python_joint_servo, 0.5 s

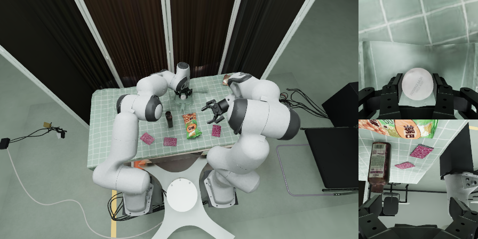R joints -45 3 24 -143 46 96 -16, 353 -194 203, -21 86 -46, -97 -23 1, 85. L joints -16 52 -15 -82 16 132 -72, 636 -86 21, -1 0 -100, -16 -99 0, 38. Camera -164 -11 1188, 46 -2 -89, -8 -100 -2
right.servo_j([-0.792, 0.047, 0.422, -2.493, 0.809, 1.678, -0.278])
right.gripper.move(0.085)
left.servo_j([-0.274, 0.909, -0.267, -1.439, 0.277, 2.309, -1.258])
left.gripper.move(0.038)

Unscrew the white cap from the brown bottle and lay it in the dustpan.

left.servo_j([-0.278, 0.913, -0.265, -1.428, 0.275, 2.303, -1.256])
left.gripper.move(0.000)
